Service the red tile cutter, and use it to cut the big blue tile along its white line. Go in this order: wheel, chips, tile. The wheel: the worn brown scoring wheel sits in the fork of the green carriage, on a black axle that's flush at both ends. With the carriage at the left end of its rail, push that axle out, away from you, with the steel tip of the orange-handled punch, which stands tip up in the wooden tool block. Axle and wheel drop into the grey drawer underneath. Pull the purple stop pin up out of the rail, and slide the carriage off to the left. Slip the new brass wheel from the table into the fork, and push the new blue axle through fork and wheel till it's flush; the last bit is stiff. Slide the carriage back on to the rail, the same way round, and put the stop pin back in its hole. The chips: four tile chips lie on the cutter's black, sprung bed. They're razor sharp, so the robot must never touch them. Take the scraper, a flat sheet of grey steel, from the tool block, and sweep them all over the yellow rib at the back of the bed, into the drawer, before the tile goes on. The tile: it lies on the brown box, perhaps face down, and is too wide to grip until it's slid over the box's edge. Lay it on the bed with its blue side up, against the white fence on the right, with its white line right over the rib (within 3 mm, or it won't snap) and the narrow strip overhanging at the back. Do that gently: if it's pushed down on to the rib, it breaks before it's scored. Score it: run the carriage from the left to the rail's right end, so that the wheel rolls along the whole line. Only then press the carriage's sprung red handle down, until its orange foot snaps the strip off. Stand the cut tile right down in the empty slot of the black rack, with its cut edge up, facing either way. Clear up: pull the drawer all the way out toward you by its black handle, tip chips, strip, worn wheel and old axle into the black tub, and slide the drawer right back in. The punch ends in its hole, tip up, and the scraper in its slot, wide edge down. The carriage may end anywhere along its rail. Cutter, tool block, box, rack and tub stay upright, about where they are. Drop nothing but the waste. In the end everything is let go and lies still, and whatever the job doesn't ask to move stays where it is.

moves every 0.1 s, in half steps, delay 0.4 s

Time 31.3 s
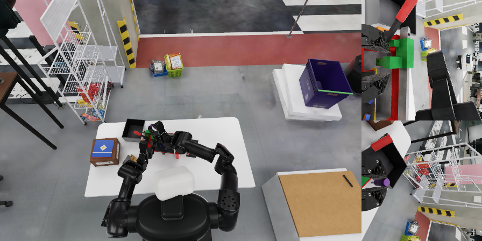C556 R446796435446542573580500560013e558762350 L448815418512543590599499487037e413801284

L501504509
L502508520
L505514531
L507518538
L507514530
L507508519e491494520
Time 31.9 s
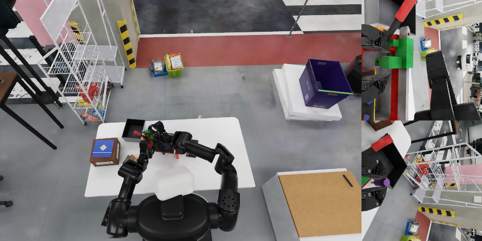C556 R446796435446542573580499560013e559762351 L448816419512543590599500487037e413801286

L505502510500500500486e486494512
L499502504499500502486
L500500500500502500489
hold
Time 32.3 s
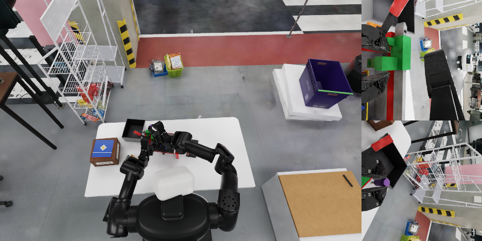C556 R446796435446542573580500560013e559762351 L449819425512543590599499487037e414800290

L480502502
L461502504
Re501490504 L443502507
Re503488505 L434502509501496503507
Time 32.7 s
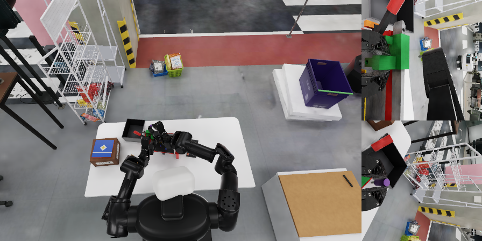C556 R446796435446542573580500560013e559762351 L449819426512543590599500487026e411799291

L441502507
L441502507
L443502507
L453502504
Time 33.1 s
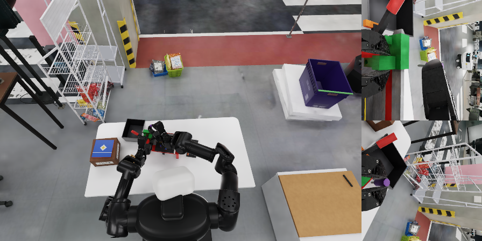C556 R446795435445542573580500560013e559761351 L442819427513542590599499486026e408798291

L463502503499498502490
L465502504
R487500502 L461502504
R473502500 L448502507
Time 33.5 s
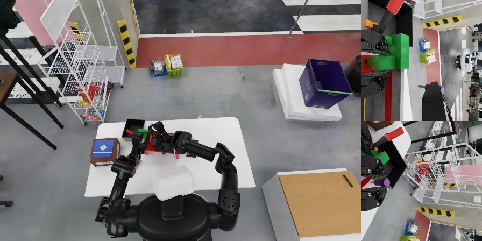C556 R446796434445542573580500560013e559760351 L434819428513542590599499486026e404796290

R437506495 L426488481493498502490
R412510493 L416472455489498503490
R436520490 L429456433495500503490
R472528495 L450446426
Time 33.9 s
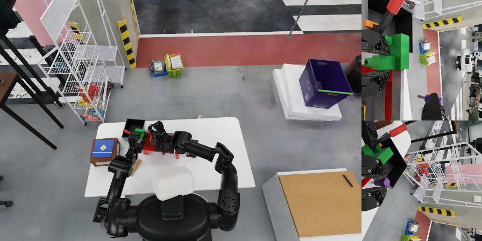C556 R444796435446542573580500560013e555760351 L427819429513542590599500486026e400795288

R497530501 L471464438
R495522494 L479474462
R495508496 L488484484
R497504497 L495490494
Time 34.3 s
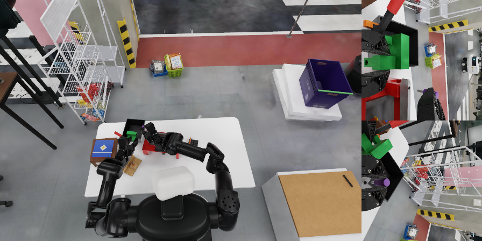C556 R433799435446541573580499560013e546761351 L415813417513547587599499486026e394791282

R495500496 L500494500e506504502
R495500496 L499494502
R495500496 L499492502
R495500496 L499490502
